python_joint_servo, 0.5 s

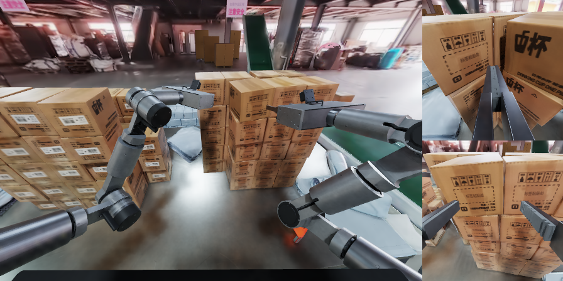R joints 161 -114 -74 -123 -13 116 -26, 581 -228 571, 95 20 -26, 20 -98 0, 76. L joints -142 -113 125 -94 0 73 -16, 720 3 561, 80 -54 -24, -56 -83 0, 0. Torso joints 651. Base. Head 0 36. Camera 141 -1 754, 81 0 -58, 0 -100 0
right.servo_j([2.809, -1.993, -1.298, -2.152, -0.218, 2.016, -0.454])
right.gripper.move(0.076)
left.servo_j([-2.485, -1.966, 2.180, -1.646, 0.006, 1.280, -0.274])
left.gripper.move(0.000)
torso.move(0.651)
base.move(0.000, 0.000, 0.000)
head.move(0.000, 0.627)

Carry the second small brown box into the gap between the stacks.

right.servo_j([2.738, -2.013, -1.341, -2.110, -0.210, 1.896, -0.419])
left.servo_j([-2.515, -1.991, 2.169, -1.516, 0.011, 1.188, -0.274])
head.move(0.000, 0.624)
